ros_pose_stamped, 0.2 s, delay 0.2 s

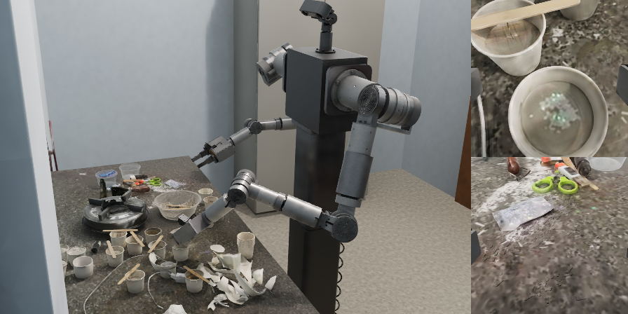R 359 -413 73, 91 2 -42, 0 -100 -3, 80. L 607 214 64, 47 -55 -69, -77 -64 -1, 75. Camera 945 1676 887, -32 -88 -34, -94 34 0
right_pose: {position: {x: 0.3588, y: -0.4132, z: 0.0730}, orientation: {x: -0.842, y: 0.007, z: -0.539, w: 0.014}}
right_gripper: {position: 0.0800}
left_pose: {position: {x: 0.6065, y: 0.2136, z: 0.0636}, orientation: {x: 0.831, y: -0.392, z: 0.360, w: 0.164}}
left_gripper: {position: 0.0755}

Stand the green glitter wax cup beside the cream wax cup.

right_pose: {position: {x: 0.3587, y: -0.4132, z: 0.0729}, orientation: {x: -0.842, y: 0.006, z: -0.539, w: 0.013}}
left_pose: {position: {x: 0.6054, y: 0.2121, z: 0.0421}, orientation: {x: 0.831, y: -0.392, z: 0.358, w: 0.165}}
left_gripper: {position: 0.0627}
